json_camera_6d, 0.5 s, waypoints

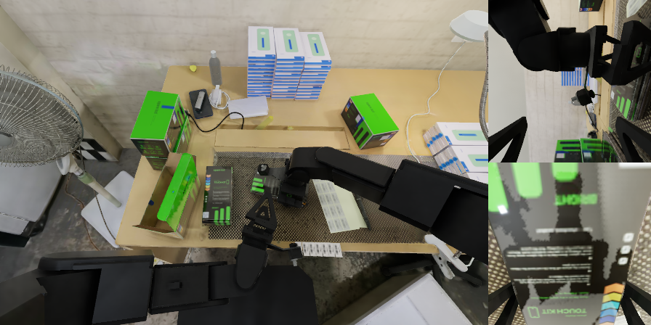R 141 85 680, -1 49 87, 26 -84 47, 99. L 53 103 534, 30 -83 47, 0 49 87, 94. Base. Camera 647, 1 -50 -87
{"right": {"position": [0.141, 0.085, 0.680], "rotation": [-0.964, -0.235, 0.122, 0.265, -0.839, 0.475], "gripper": 0.099}, "left": {"position": [0.053, 0.103, 0.534], "rotation": [0.955, 0.259, -0.146, -0.002, 0.495, 0.869], "gripper": 0.094}, "base": [0.000, 0.000, 0.000]}

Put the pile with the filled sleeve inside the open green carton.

{"right": {"position": [0.140, 0.089, 0.680], "rotation": [-0.965, -0.233, 0.122, 0.263, -0.838, 0.478], "gripper": 0.097}, "left": {"position": [0.053, 0.103, 0.535], "rotation": [0.955, 0.258, -0.146, -0.001, 0.495, 0.869], "gripper": 0.092}, "base": [0.000, 0.000, 0.000]}
